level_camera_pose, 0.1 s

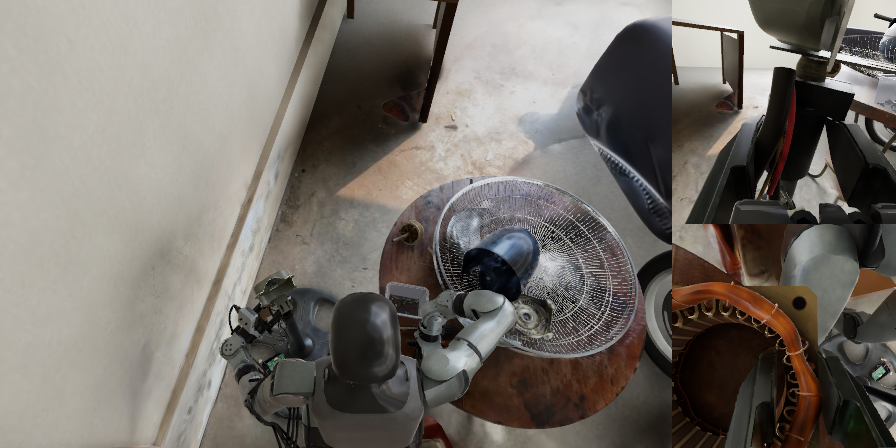R 212 1123 161, -4 81 -59, -100 -1 5, 22. L -176 1082 326, 67 -5 74, 73 -12 -67, 40. Camera 1149, -2 89 46, 100 2 0
R553781290496581441400499505022 L456771332567495574573488433040

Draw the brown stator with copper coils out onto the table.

R555782290496580440400500507000 L456771332567495574573488433000
